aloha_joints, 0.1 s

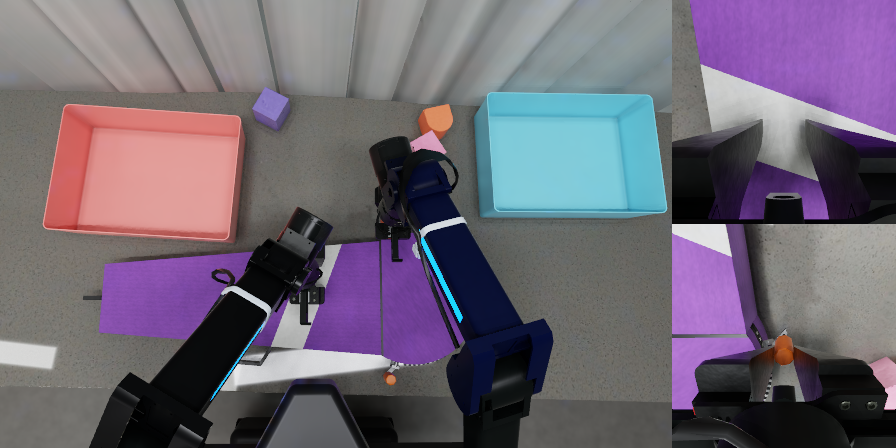R joints 15 140 115 -63 4 105, 456 -123 98, 0 -1 -100, 100 1 0, 19. L joints -29 125 83 -39 12 -120, 351 6 91, 0 -25 -97, -100 0 0, 31. Camera 307 -1 897, 17 -3 -98, 1 -100 3
[-0.514, 2.188, 1.441, -0.684, 0.211, -2.098, 0.37, 0.263, 2.449, 2.005, -1.104, 0.063, 1.831, 0.23]

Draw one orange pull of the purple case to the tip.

[-0.517, 2.215, 1.437, -0.655, 0.204, -2.096, 0.38, 0.217, 2.442, 1.990, -1.079, 0.066, 1.782, 0.00]
